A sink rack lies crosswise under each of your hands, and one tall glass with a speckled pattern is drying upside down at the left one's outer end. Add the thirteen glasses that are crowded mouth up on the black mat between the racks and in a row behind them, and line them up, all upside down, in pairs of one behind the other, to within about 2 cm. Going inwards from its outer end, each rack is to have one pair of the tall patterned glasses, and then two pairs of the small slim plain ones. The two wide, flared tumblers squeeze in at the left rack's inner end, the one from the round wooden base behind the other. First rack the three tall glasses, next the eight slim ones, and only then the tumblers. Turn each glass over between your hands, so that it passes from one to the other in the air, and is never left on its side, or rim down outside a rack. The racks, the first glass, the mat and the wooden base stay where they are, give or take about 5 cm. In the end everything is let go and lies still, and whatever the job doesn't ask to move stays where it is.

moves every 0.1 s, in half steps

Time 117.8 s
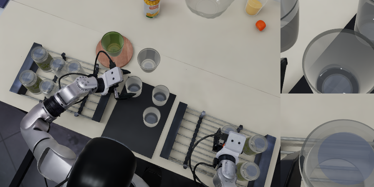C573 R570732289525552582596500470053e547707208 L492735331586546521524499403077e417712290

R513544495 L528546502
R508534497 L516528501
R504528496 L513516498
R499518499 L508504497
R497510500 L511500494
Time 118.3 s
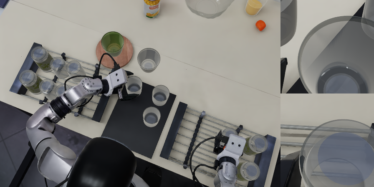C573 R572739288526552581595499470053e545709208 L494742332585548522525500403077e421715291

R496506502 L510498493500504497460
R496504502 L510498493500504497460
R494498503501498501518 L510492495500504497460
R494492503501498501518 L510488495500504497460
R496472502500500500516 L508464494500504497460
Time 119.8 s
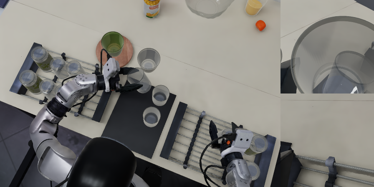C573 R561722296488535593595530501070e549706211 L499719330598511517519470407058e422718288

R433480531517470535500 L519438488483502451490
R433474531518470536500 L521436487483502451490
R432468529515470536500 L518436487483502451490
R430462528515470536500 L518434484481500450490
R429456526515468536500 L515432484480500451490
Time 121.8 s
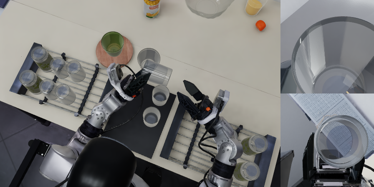C573 R526690313432464564533564570070e549715241 L506687325566434536474435429058e446733274

R489496498500494500500 L509486481503508494490
R489496498 L508488483501506496490
R491498497 L505490489501504496490
R496498499 L501494493
hold
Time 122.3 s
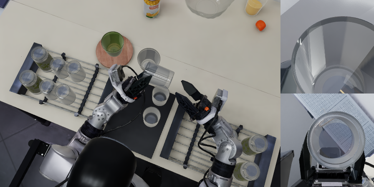C573 R525689313431464563531563571070e549715241 L507686323566433533470436429058e447733274

hold
hold
hold
R486496509
R472492518
R453486527
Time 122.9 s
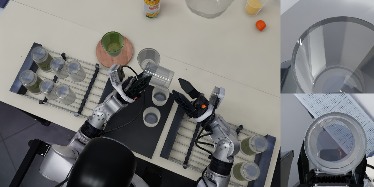C573 R522689315431464563531564571070e548716243 L507685323566432533470436429058e447733274

R443482532
R450486527
R462490520
R482496511
R490498505e486508512
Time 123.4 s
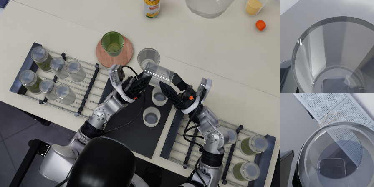C573 R514686320431464562530564571070e545717249 L507685323566432533470436429058e447733274

R496498502500500500460e489508509
R499500501501500499460
R500500500500500497460
R500500500501500499460
R503502500500500497460 L496504502499500501525
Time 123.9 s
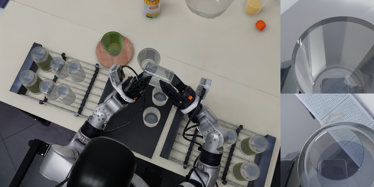C573 R513686320430464562530564571054e544718249 L507685323566432533470436429059e446733274

R506502497500500497460 L490508502499500501525
R521508487494500486490 L473518500505502510521
R532510475494500478490 L462532500511502521500
R544520459489498468490 L460540493517504532500
R544528450488496466490 L466540487520506538500
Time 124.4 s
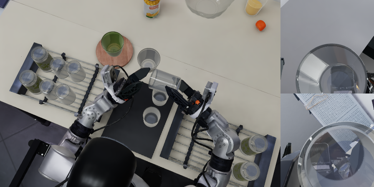C573 R519691316426481564541562566054e549713245 L501690321574439527476438425081e438732274

R546538445487498464490 L481540485520504538495
R542540443487498464490 L490538485521504536495
R531528455492498473490 L498530490515502528500
R531528455493498475490 L500534492517500532500
R537534452492498473490 L501534490517500532500
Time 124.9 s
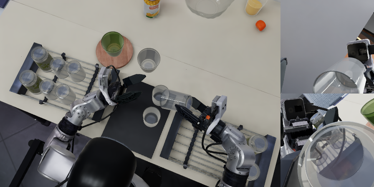C573 R527700305423506563555557561054e555706234 L500696317587453516485444419077e429729276

R535532456492500473490 L501534493515500531500
R535528456493498472490 L503536491515500531500
R538530453495498470490 L502542489517500535500
R537528461496500472490 L500538492517500532500
R538528459495500470490 L500540492517500532500
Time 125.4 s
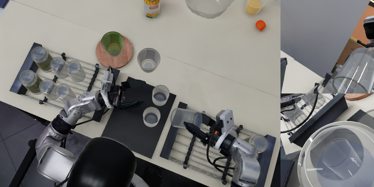C573 R535709294425528561565550557054e556700225 L501703313595471508493452412077e424726278

R542530455495498468490 L501544490518500533500
R540526460495500470490 L500540494515498531500
R538524462496500469490 L498544493517498532500
R544526456493500466490 L498550490518500536500
R540524463493500469490 L497544494517498532500
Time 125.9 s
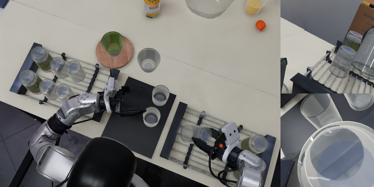C573 R543717284433549556574539554054e555695217 L502711308600491502499463407077e420724279

R543522463495498468490 L497548494517498532500
R547526459495498465490 L498550493520498535500
R541522465493500469490 L496544496517498529500
R539516470495500468490 L494542497518500531500
R536514473493498469490 L494540500518498531500
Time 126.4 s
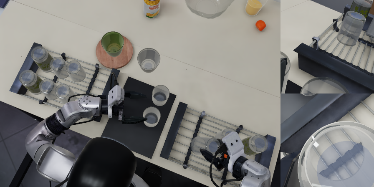C573 R550723276444565552580526553054e554692212 L503719304599511499502474403077e418721280

R534518472492500471490 L494540503518498531500
R532512478493500469490 L494536503517498529500
R529510481492500471490 L493534507517498529500
R528508482493500472490 L492530509517496529500
R524506486494502478490 L490526510514496524500
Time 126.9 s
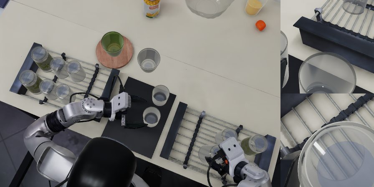C573 R554727271457578546583514554054e553690209 L503725302596529498502485401077e418718284

R522506488494502478490 L490524510514496524500
R521506489493502475490 L491522513515496525500
R522506488491502472490 L492522514518496528500
R519504491494502478490 L491520513515496522500
R518502492494502480490 L489518515512494519500
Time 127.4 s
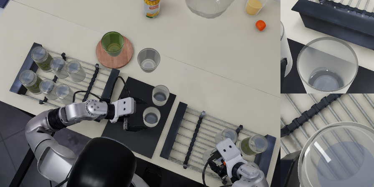C573 R556728269469585541584505554054e552689208 L503728300590543499501496400077e420716288

R518502492495502482490 L489516517512494519500
R514502494497504486490 L491510519509494514500
R513498495500504492490 L492508517505494510500
R511498497 L492506517502492504500
R511500497 L494504519502494504500
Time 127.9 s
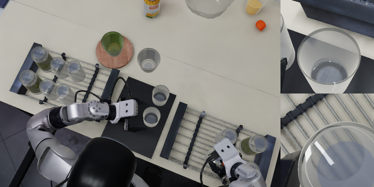C573 R557728269474588540584500554054e552688208 L503729300587549501501500400077e421715290

R511500497 L494502519501494501500
R511500497 L494502519501494501500
R510498498 L495500517501494501500
R506498500 L496498516503494500500
L496498510
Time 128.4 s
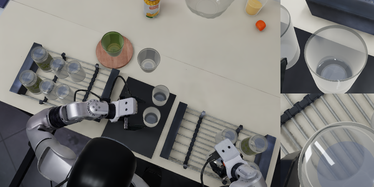C573 R558728269475588540584500554054e552688208 L502730302587549503504500400077e421715290

L499500504
hold
hold
hold
R501512499 L510512498
R503522497 L521524498
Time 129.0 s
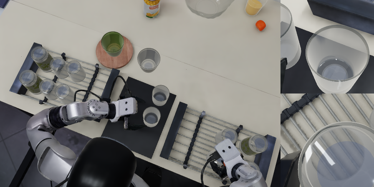C573 R558729268475588541585499553054e552688208 L503731302587549503504499400077e421716290

R507540496 L535542500
R511550494 L545552504
R512550492 L538550503
R512544492 L528544502
R508534497 L516526501
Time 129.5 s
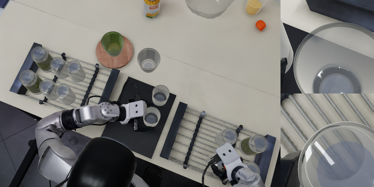C573 R561738267475588540585500553054e551691207 L509740303587550504505499400077e426720289

R504526498 L510514498
R499518501 L504506498
R496510502 L506502497
R497504503 L506500497501502499460
R497502503 L504498496501502499460
